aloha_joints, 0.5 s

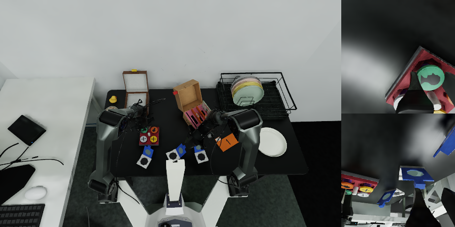R joints 19 111 -46 51 46 40, 218 -97 98, -22 51 -83, -91 -42 -2, 29. L joints -22 127 -70 1 38 -53, 346 156 41, -1 0 -100, 45 -89 -1, 38. Camera -167 10 1078, 51 -2 -86, -5 -100 -1
[-0.393, 2.214, -1.222, 0.015, 0.662, -0.931, 0.38, 0.337, 1.940, -0.806, 0.890, 0.797, 0.704, 0.29]

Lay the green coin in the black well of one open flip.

[-0.322, 2.052, -1.186, 0.007, 0.791, -0.731, 0.33, 0.337, 1.940, -0.806, 0.890, 0.796, 0.704, 0.30]
